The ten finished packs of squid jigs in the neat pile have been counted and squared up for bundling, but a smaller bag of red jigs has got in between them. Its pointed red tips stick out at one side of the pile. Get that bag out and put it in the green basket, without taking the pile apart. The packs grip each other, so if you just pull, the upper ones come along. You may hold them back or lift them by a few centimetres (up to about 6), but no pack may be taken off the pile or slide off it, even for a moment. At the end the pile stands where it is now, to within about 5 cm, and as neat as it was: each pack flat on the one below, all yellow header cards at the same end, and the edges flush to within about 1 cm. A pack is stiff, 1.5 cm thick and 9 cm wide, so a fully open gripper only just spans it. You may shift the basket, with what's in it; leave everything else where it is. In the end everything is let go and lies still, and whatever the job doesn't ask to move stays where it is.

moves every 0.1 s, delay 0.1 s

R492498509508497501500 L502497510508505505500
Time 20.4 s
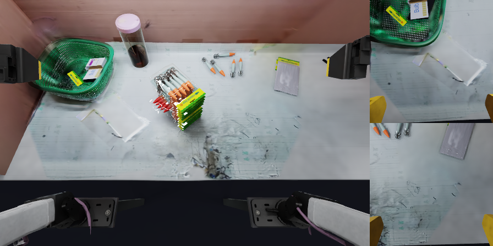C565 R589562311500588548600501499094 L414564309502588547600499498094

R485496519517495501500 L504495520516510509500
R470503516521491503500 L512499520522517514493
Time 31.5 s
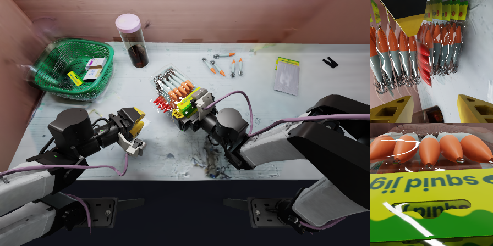C565 R501612322434516573574500567089 L469612307568538563473593474041

R499474498
R498474498503500502490
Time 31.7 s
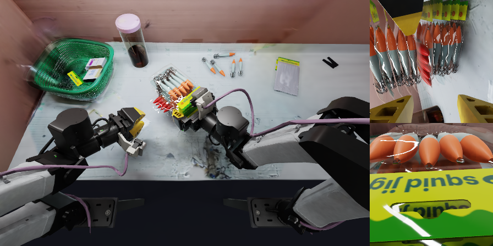C565 R502612322434518573574500567089 L469612307568538563473593474041

R498473499504500503490
R497477500505500504490
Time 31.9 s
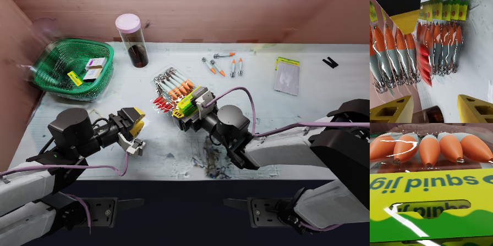C565 R502611322435520573574500567089 L469612307568538563473593474041

R497480501505500504490
R497480501505500505490
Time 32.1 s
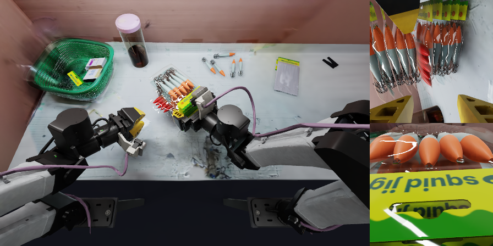C565 R502611322435521573575500567089 L469612307568538563473593474041

R497480501505499505490
R497480501505500505490
R497480501506500505490
R497480501506500505490
R497480501505500505490
R497480501505499505490
R497480501505499505490
R497481501505499505490
R497481501505500504490
R498482502505500504490
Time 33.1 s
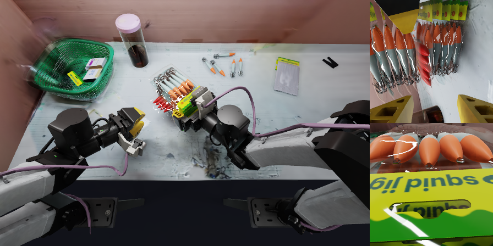C565 R502611322435520573575500567089 L469612307568538563473593474041

R498484502504500504490
R499488502503500503490
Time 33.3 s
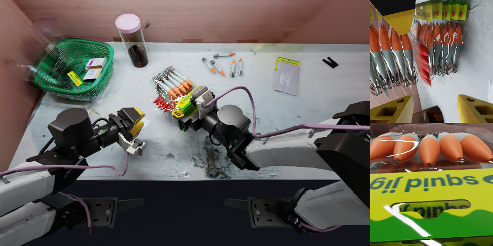C565 R502609321434518573574500567089 L469612307568538563473593474041

R500494502
R500498502
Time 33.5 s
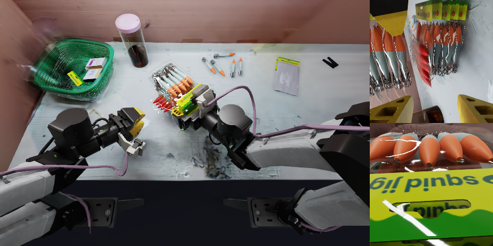C565 R501607321434515573574500567089 L469612307568538563473593474041

hold
hold
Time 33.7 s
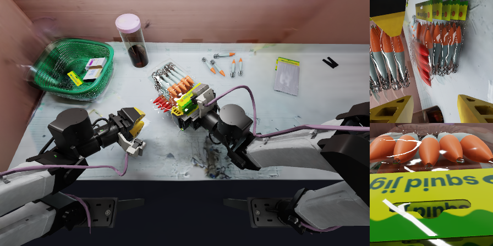C565 R501606322434515573574500567089 L469612307568538563473593474041

hold
R501502500
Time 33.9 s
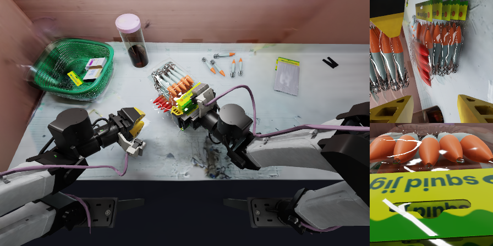C565 R501606322434514573574500567089 L469612307568538563473593474041

hold
R501502500 L507497510503501499500
R501502500500501500490 L514494521506501498500
L519500527505501498495
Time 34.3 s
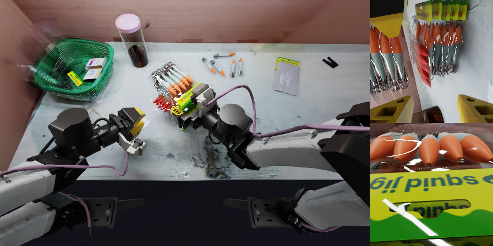C565 R501606322434514573574500567089 L470613307568538562473592473041

R501502499500502500490 L521500532504501498495
L520496531505500498495
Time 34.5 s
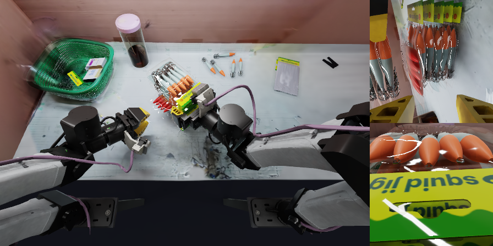C565 R501606322434514574574500567089 L472617310568541561471591471038

R501501499500503500490 L518496528504500498500
L517494524504500499500
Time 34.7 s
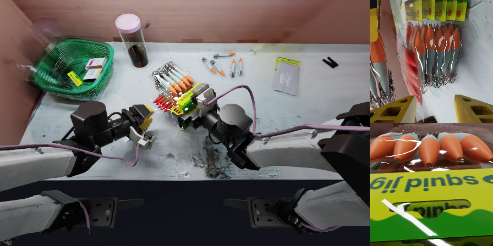C565 R502606322435514574575500566089 L475618314569541560471591471035

R500502498 L516494521503499499500
L516493519503500499495
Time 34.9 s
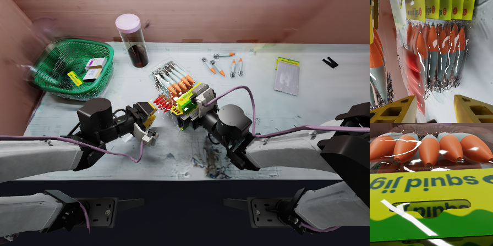C565 R501606322435514575576500565089 L477619317569541560471591471035

R501502499 L516494517503500498495
R501503499 L511496514
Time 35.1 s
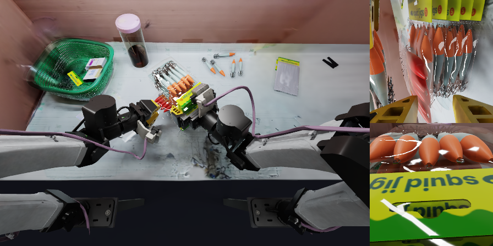C565 R501605322436513575576500565089 L480618319569540560471592472031

R501503499 L507496510503500499470
R500503499 L504494508503499499470
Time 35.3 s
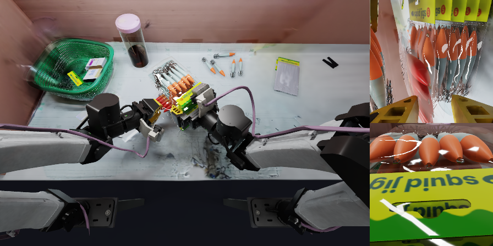C565 R501605322436513576576500565089 L481618320570539560472592473021

R500503499 L502498506501499500488
R500503499 L501500504500499500494
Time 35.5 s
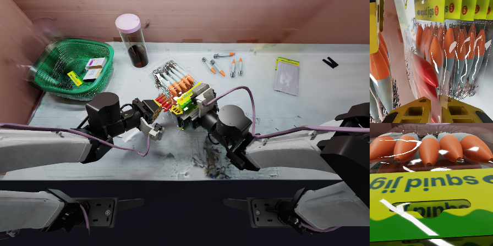C565 R501605322436513576576500565089 L482617320570538561472593474006

R500503499 L501500504500500500495
R500503499 L501500504500500500495
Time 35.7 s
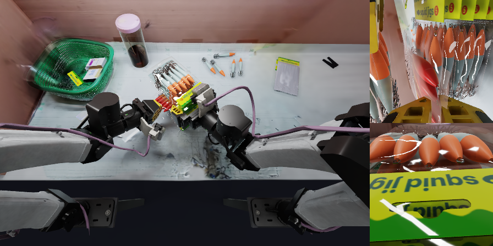C565 R501605322436513576576500565089 L482617320570538561472592474006

R500502499 L501497504501500499495
R500502499 L501494503
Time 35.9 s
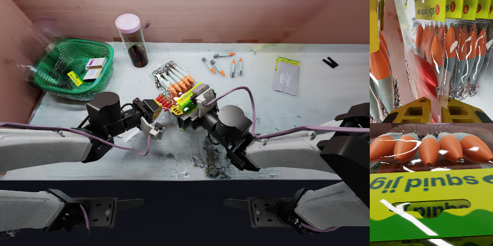C565 R501606322436514576576500565089 L482617321570538561472593474006

L501491501503500497495
L501488501504500496495
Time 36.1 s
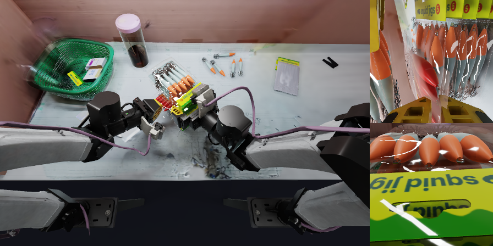C565 R501606322436514575576500565089 L482617321570538561472593474006

L501486501505500495495
L501485501506500494495
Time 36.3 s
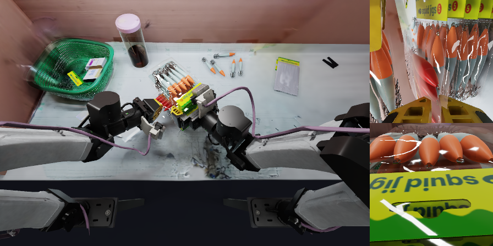C565 R501606322436514575576500565089 L482617321570537561473593474006

L501484500508500493495
L500490499507501494495
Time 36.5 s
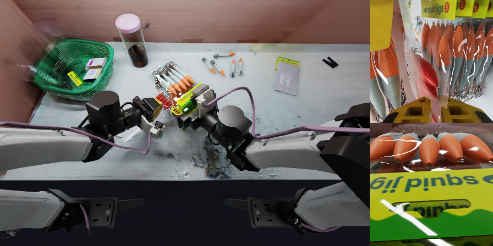C565 R501606322436514575576500565089 L482615322570535562475594476006

L500496498505501496495
L500496498504501497495
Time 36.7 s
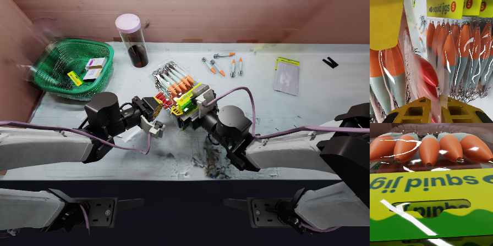C565 R501606322436514575576500565089 L483615322571532563477595477006

L500494497504501497495
L500493497503501497495
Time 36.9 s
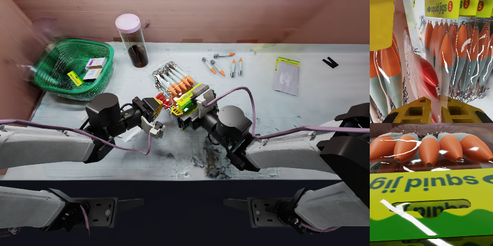C565 R501606322436514575576500565089 L483615322571532563477595478006

L500495497503501498495
L500496497502501498495
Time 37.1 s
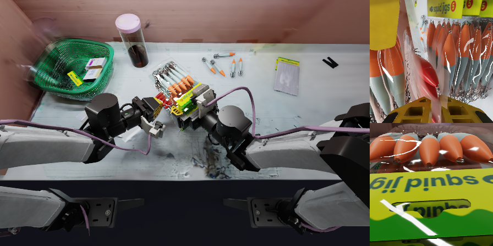C565 R501606322436514575576500565089 L483615322571531563478595478006

L500496497502501498495
L500496497
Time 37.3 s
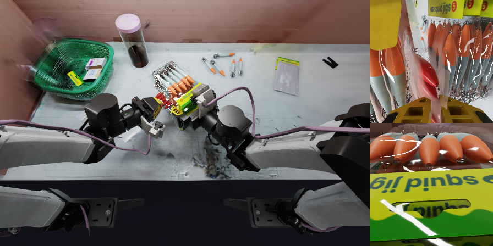C565 R501606322436514575576500565089 L482614322571530563478595479006

L500496498
L501497499
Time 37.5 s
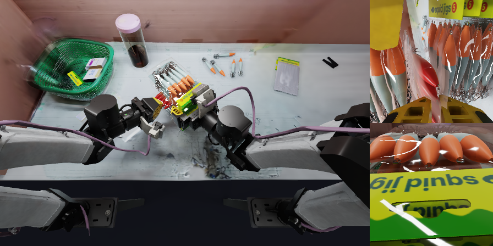C565 R501606322436514575576500565089 L482614322571529563479596479006

L500497500
L500498500
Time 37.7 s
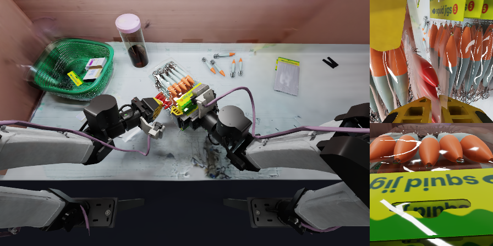C565 R501606322436514575576500565089 L483614321572529563479596480006

hold
hold
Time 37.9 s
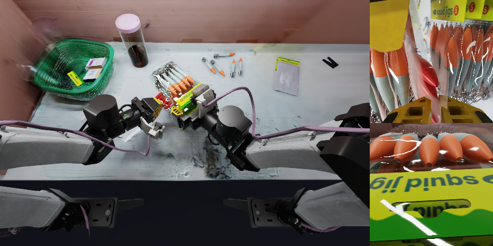C565 R501606322436514575576500565089 L483614321572529563480596480006

hold
L493498495
L486496489
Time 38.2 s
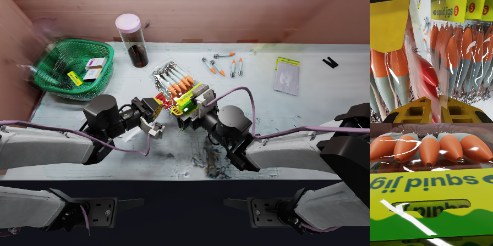C565 R501606322436514575576500565089 L483614321572529563480596480005

L476494481500500501495
L471491476
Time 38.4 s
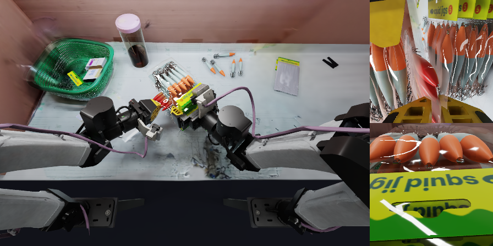C565 R501606322436514575576500565089 L480614319572529563480596479005

L468494473499502503495
L468495472499503504495
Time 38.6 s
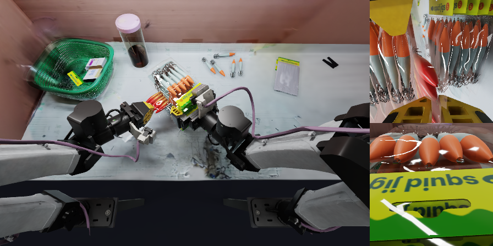C565 R501606321435514575576500565089 L474612316571529564481596478005

R502501502 L472495474499503504495
R502502502 L475497475498503504495
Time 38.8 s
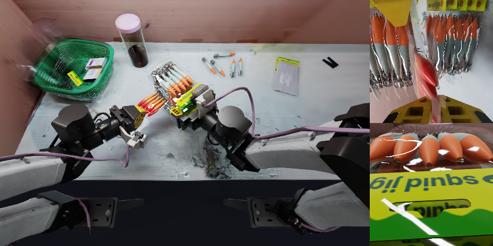C565 R501605321435513575575501566089 L468611312570530565480595478005

R502505502 L477495481497502504496
R502507502 L478493487496501504496
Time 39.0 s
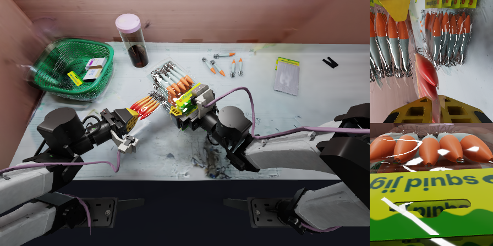C565 R501605321435513575575501566089 L463609309569530566479595478004

R502510501 L476490497493497506496
R501511501 L475488505489494507496
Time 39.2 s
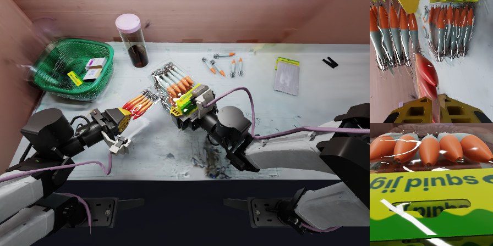C565 R501606321435514575576501565089 L459606308568530567479595478004

R501509501 L483490505491495506496
R500504501 L481489506490494506496
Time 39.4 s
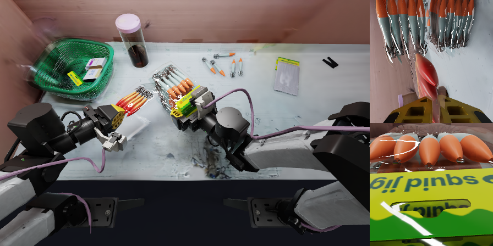C565 R501609321436517575576501565089 L455602310564533569478594475004

R499499502504501503490 L477492507488492507496
R499497502504501503490 L473486512489490508496
